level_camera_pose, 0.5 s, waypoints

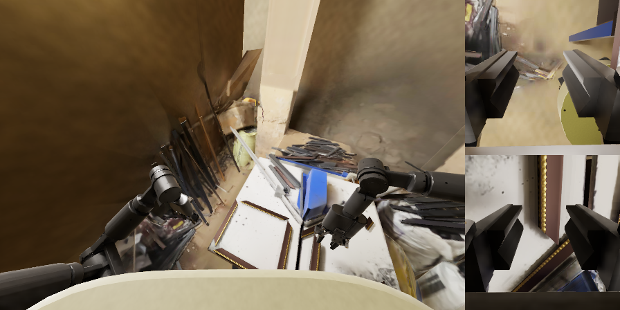R 379 642 278, 0 100 0, -87 0 49, 36. L -194 654 384, 7 99 16, 91 1 -42, 38. Base. Camera 840, 0 60 80, 100 -1 0
R595660320500600500413500549036 L452664346507599516591501458038 B500500500

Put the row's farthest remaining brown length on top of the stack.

R596652317500600500413500549038 L451663346507599515590500457039
